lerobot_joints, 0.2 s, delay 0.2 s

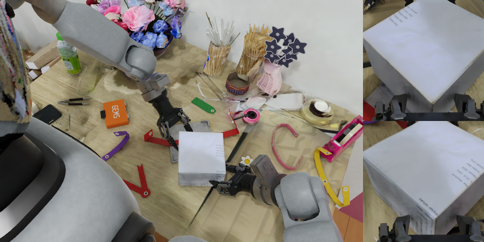R joints -65 35 7 113 14 -29 -53, 355 -127 74, 18 67 -72, 96 -27 0, 61. L joints 148 57 -67 -90 -65 -13 36, 397 11 74, -19 -68 -71, -96 26 1, 61. Camera -14 -225 848, 50 31 -81, 52 -85 0
{"right_j1.pos": -65.5, "right_j2.pos": 34.9, "right_j3.pos": 7.4, "right_j4.pos": 113.2, "right_j5.pos": 13.6, "right_j6.pos": -28.5, "right_j7.pos": -53.3, "right_grip.pos": 60, "left_j1.pos": 148.4, "left_j2.pos": 56.7, "left_j3.pos": -66.8, "left_j4.pos": -89.6, "left_j5.pos": -64.6, "left_j6.pos": -12.8, "left_j7.pos": 35.9, "left_grip.pos": 60}

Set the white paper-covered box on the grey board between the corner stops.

{"right_j1.pos": -56.9, "right_j2.pos": 38.1, "right_j3.pos": 1.4, "right_j4.pos": 109.0, "right_j5.pos": 12.2, "right_j6.pos": -28.5, "right_j7.pos": -56.4, "right_grip.pos": 59, "left_j1.pos": 148.3, "left_j2.pos": 54.7, "left_j3.pos": -66.6, "left_j4.pos": -88.7, "left_j5.pos": -65.1, "left_j6.pos": -13.3, "left_j7.pos": 36.2, "left_grip.pos": 59}
